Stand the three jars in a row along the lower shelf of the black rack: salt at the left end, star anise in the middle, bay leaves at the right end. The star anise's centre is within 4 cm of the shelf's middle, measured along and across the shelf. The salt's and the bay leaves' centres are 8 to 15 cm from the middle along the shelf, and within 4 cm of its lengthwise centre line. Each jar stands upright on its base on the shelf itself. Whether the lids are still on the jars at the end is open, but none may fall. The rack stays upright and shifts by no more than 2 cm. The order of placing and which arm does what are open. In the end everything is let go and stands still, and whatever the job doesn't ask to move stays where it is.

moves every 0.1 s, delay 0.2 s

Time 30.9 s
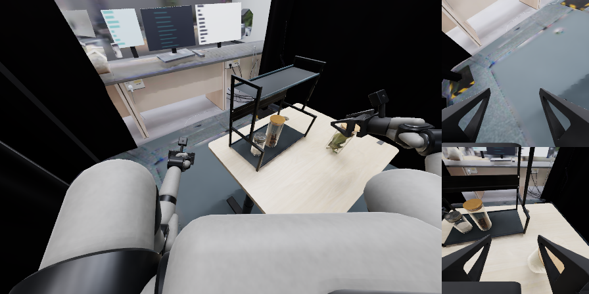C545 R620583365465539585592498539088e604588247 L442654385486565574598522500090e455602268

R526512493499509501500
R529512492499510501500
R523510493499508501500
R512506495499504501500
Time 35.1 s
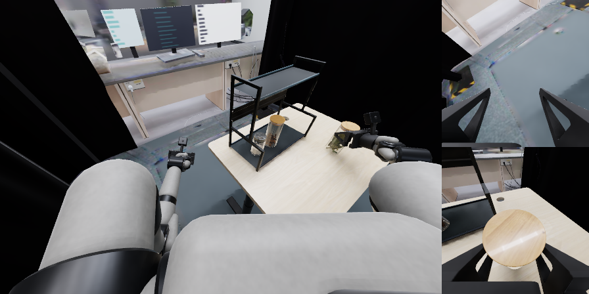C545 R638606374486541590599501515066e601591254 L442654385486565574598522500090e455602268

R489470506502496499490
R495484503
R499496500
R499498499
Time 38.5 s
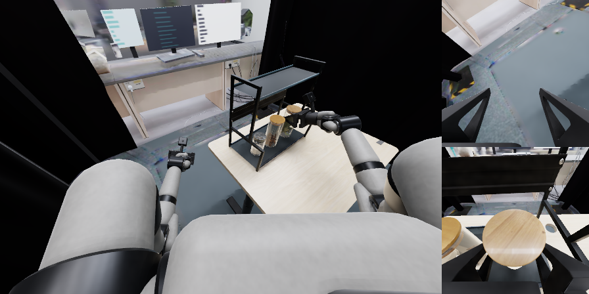C545 R584602402449540576584503554066e596583277 L442654385486565574598522500090e455602268

R496502504
R496505504
R497505503
R497501502501500499524
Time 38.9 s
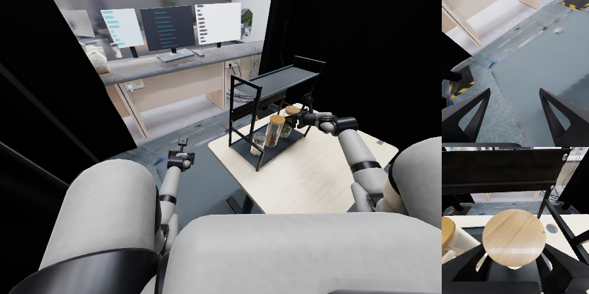C545 R584603403449540577584502554066e595584277 L442654385486565574598522500090e455602268

R497499502501500499524
R498500502501500499522
R498500502501500499505
R497501501
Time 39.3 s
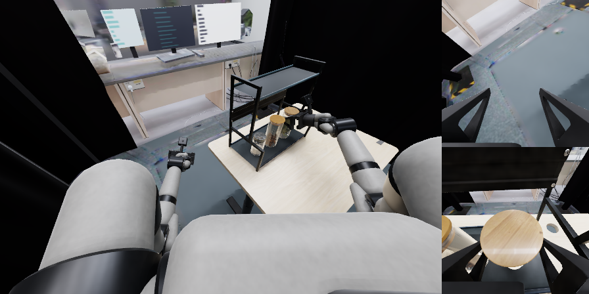C545 R584604403449539577584502554088e595584278 L442654385486565574598522500090e455602268

R497501501
R498501500
R500500500
hold
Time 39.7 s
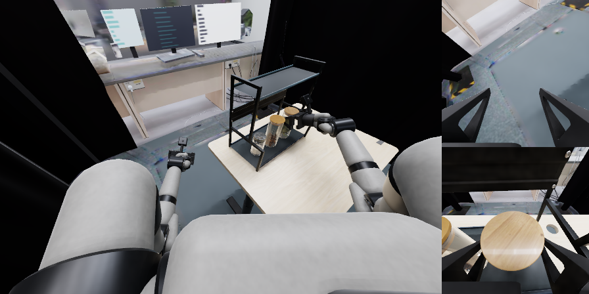C545 R583604404450539577584501554088e595584278 L442654385486565574598522500090e455602268

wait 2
R504499493
R507497486
R515494476
R521497469
R515501476
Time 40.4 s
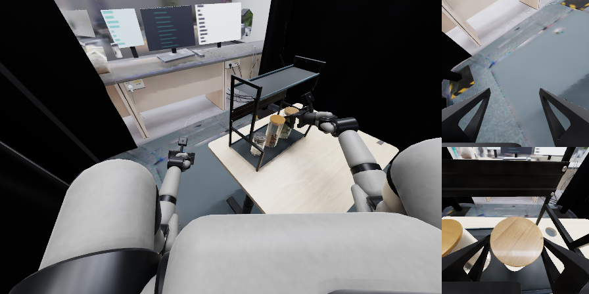C545 R584600401449537578584499555088e596585275 L442654385486565574598522500090e455602268

R513494477
R514485472
R517480474
R512484478
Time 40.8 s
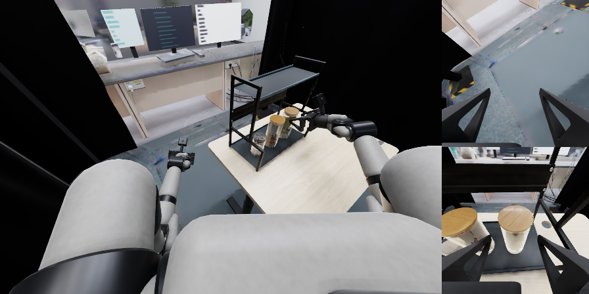C545 R590596392450537578584499554088e600586267 L442654385486565574598522500090e455602268

R504495487
R501502494
R499504497
R499504497
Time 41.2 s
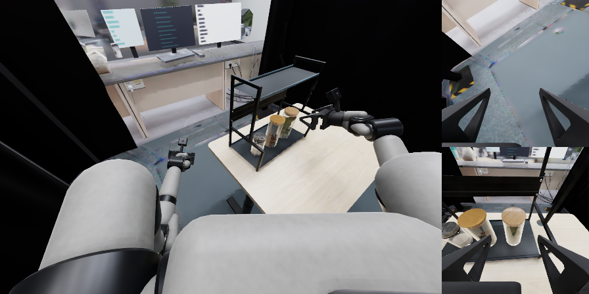C545 R595590386451537579584498554088e603586262 L442654385486565575598522500090e455602268

R499503498
R499502498
R500502498
hold
